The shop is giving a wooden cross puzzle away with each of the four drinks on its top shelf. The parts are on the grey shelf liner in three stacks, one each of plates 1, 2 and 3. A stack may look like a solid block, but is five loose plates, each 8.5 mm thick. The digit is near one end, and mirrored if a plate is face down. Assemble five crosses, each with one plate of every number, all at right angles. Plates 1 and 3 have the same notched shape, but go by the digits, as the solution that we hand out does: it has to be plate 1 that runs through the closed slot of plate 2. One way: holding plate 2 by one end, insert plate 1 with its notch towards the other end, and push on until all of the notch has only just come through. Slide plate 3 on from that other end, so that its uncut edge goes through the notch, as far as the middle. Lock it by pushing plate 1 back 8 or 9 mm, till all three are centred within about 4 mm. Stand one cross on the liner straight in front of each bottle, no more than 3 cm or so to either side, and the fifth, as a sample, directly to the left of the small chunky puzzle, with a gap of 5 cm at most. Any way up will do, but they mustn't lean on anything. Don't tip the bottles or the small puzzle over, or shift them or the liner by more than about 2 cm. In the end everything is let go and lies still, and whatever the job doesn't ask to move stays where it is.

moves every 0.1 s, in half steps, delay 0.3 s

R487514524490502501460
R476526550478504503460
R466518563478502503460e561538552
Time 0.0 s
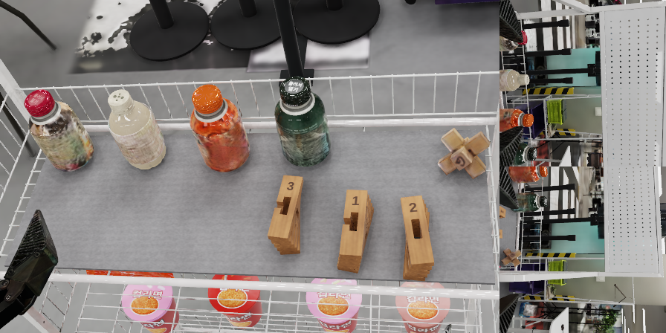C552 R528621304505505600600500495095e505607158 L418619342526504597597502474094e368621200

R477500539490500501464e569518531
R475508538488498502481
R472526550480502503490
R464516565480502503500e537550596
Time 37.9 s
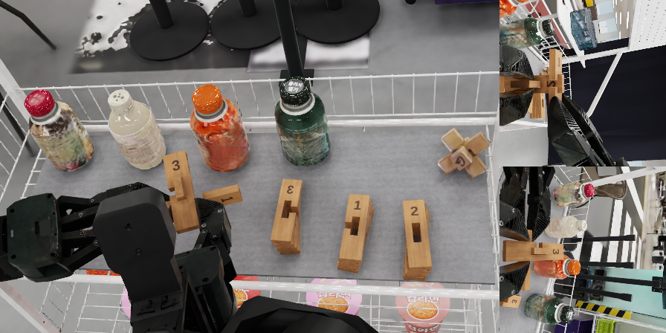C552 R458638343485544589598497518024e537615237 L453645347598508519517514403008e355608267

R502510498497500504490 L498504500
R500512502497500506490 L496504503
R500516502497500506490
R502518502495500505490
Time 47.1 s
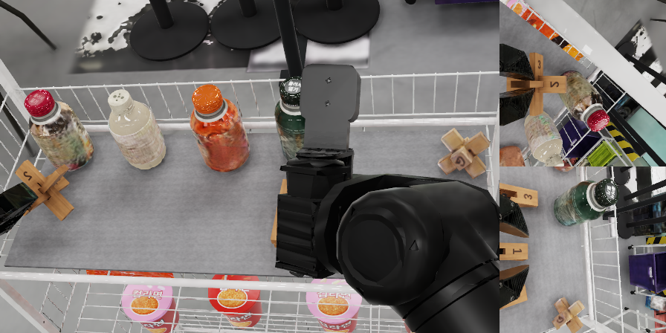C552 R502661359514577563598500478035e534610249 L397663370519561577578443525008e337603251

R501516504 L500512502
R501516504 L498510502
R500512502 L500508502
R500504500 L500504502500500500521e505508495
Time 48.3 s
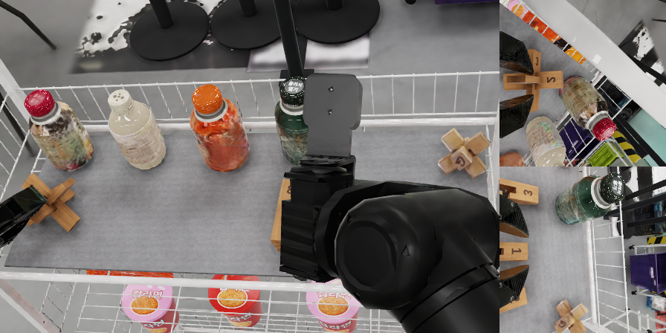C552 R502665360514577563598500478035e534611249 L397667370520561577578443525026e338604250

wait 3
R500522500 L496484482
R500542500 L493468465
R499546494 L514464456505502493500
R499536494 L537470457509502489500
R498518498500500500465 L557484460510504487500
R497508496500500500465 L568488467514504484500
R498502498500500500474 L561496472512504484500
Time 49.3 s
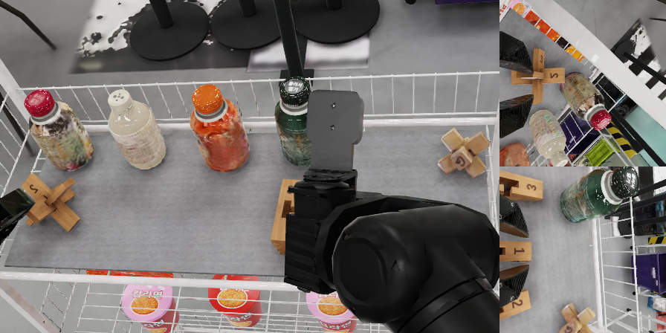C552 R503671361514576563598500478035e533611248 L398661364521558579577441524027e335603246

R498502498500500500476 L559498472510504485500
R500502498500500500476 L563492474514504484500
R500502498498500500476 L563496472510504487500
L561498472510504487500e535534471
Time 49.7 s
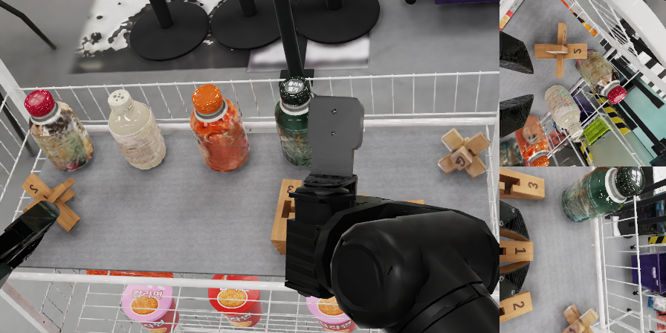C552 R503673361515576563598500478024e532612248 L410658359528548583571431516027e338607241

L565492475514504484500e542538468
L555502475510502485500
R500484498 L553498475510502487500
R498466498 L561496474512502484500
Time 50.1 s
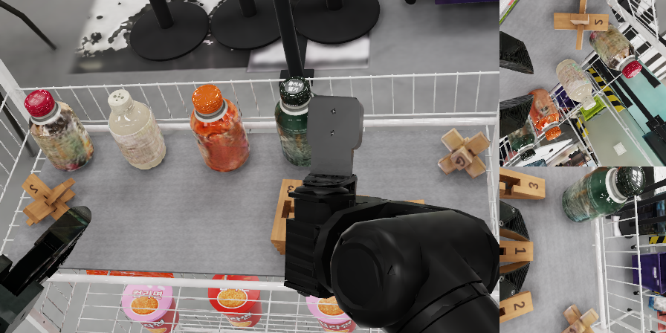C552 R502673361515576563598500478024e532612248 L423655354535536587563423506027e344613237

R499458504 L559500474510504487500
R491454507507504505490 L557500474510504487500
R482454504509506509490 L561496474514502484500
R478462503509506509490 L557500472510502487500
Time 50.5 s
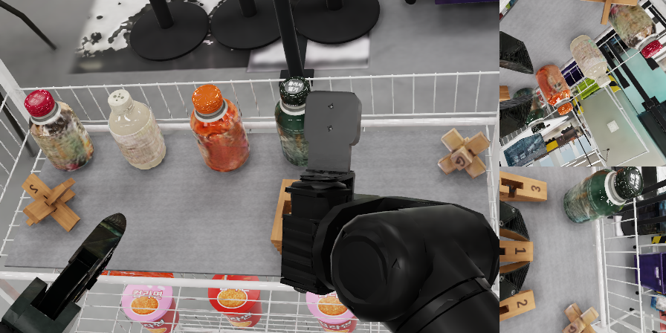C552 R502670360515577562598499478024e533611248 L435654349540524589555416498027e352620232

R468464502510508513490 L555502473510502487500
R458462500515512518490 L561494476514504484500
R458466500514512516490 L559502474510504487500
R459470497512510517490 L553500477511502489500
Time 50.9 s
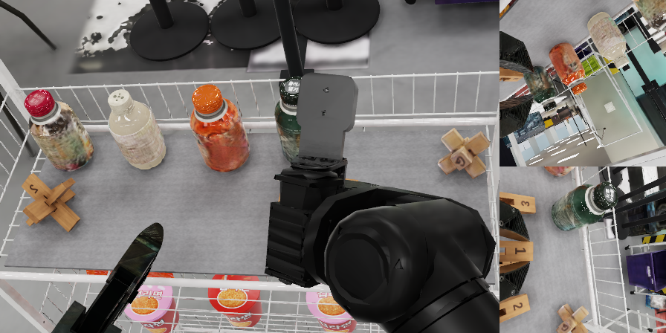C552 R499662360513575565596506474024e532613247 L447652345543511590546412489027e362624229

R460468501512510517490 L554496479513502488500
R466470500512510515490 L550498479511504489500
R474478499508508511490 L532500486507502493500
R480482499507508509490 L524500499503500496500
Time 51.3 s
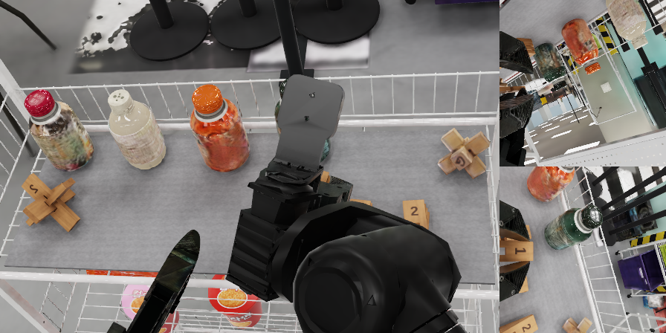C552 R490656360510570571592520467024e528616243 L459650340546498589536409479027e372627227

R480480501507506509490 L521498507503500496500
R480482499505504507490e502500500 L517496510
R484484500505504505490e506496503 L513498506e501500526
R486484502507504505490 L511498505502502498500e498498529
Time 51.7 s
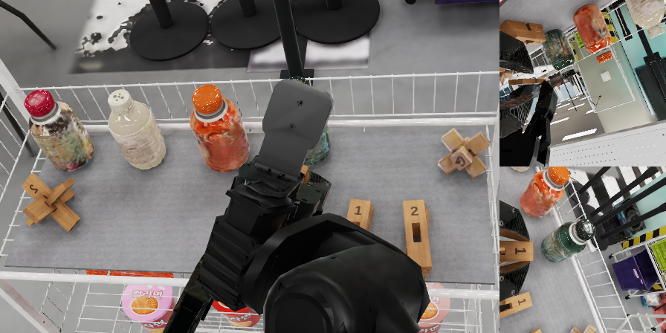C552 R485652360509566574588529463024e524619241 L466650338546491588531408474027e379629227

R486486502505504505490 L513498504
R486488500505504505490 L513500504
R486488500505504505490 L513498504502500498500
R488492500e511494505 L508498503
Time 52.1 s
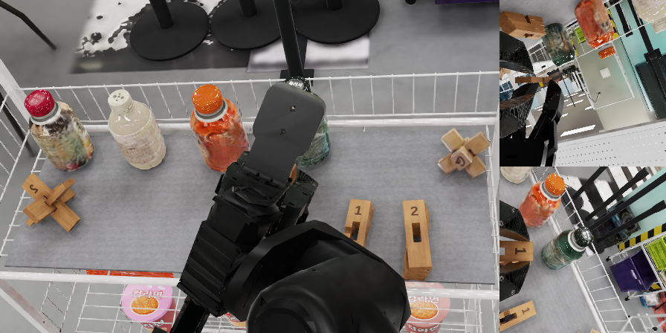C552 R482649360509564576586534461024e524619241 L468649340547489588529408473027e381629231

R494494501e515492508 Le496498517
R502492502 Le494498515
R502496502
R500496502
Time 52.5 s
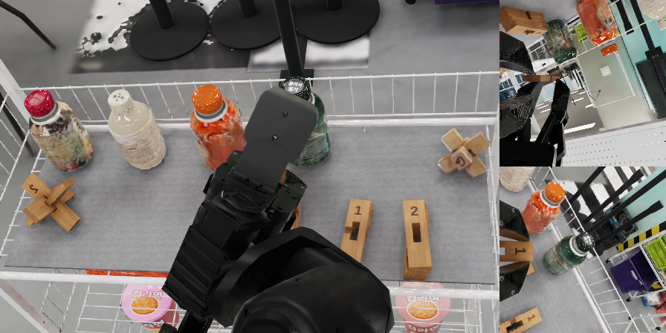C552 R480648360508563577584538460024e523619240 L470649341547488588528408472027e382629232

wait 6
L502504514496498501500
L506506529494498503500
L513496537
L513494535
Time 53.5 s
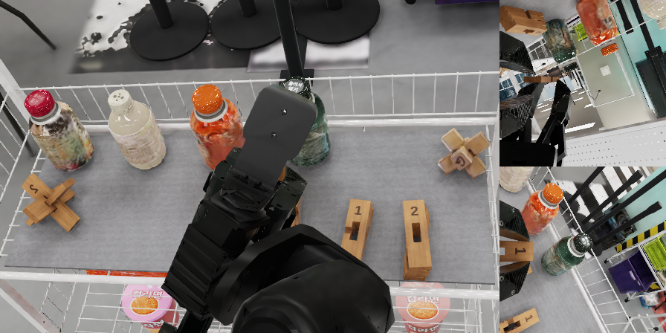C552 R480647360508563577584537461024e524619241 L470649341546489588529408473027e382629234

Re513494504 L509496519500500500473
Re511494505 L503496508500500500473e498498516
L500498502500500498481e496498513
L500498502500500500493
